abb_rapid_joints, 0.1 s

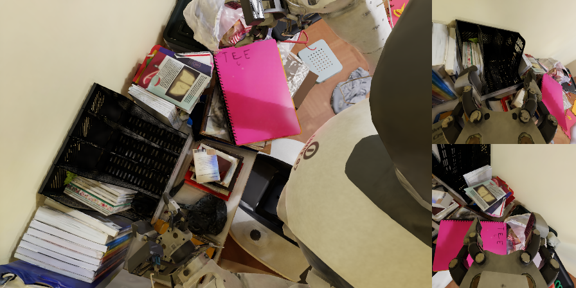R joints -89 -59 109 -131 -39 -38 67, 411 -236 328, 68 54 -49, 70 -68 23, 97. L joints 123 -104 -113 -140 54 -35 -34, 337 250 309, 94 -31 -16, -24 -91 33, 88. Camera 229 135 987, 8 -14 -99, -85 -52 0
T_ROB_R: MoveAbsJ [-89.2,-59.3,109.2,-130.6,-39.3,-38.4,66.9], vmax, fine, tool0;
T_ROB_R: g_MoveTo 96.9;
T_ROB_L: MoveAbsJ [123.0,-104.5,-113.1,-140.0,54.1,-35.2,-33.6], vmax, fine, tool0;
T_ROB_L: g_MoveTo 88.0;

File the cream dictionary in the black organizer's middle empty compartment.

T_ROB_R: MoveAbsJ [-87.5,-54.8,104.4,-130.8,-37.7,-38.6,67.4], vmax, fine, tool0;
T_ROB_R: g_MoveTo 96.0;
T_ROB_L: MoveAbsJ [128.5,-107.2,-111.1,-139.3,53.0,-35.9,-31.0], vmax, fine, tool0;
T_ROB_L: g_MoveTo 87.7;
